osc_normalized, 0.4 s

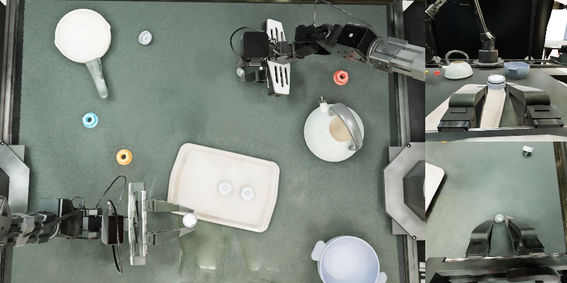R 255 -72 17, -4 65 -75, 100 7 1, 21. L -55 40 96, 1 -100 8, -100 -1 0, 24. Camera 7 17 856, 11 -3 -99, 0 -100 3

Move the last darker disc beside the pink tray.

[0.002, 0.002, -0.001, 0.001, 0.005, -0.001, -0.57, 0.000, 0.000, 0.000, 0.000, 0.000, 0.000, 0.40]
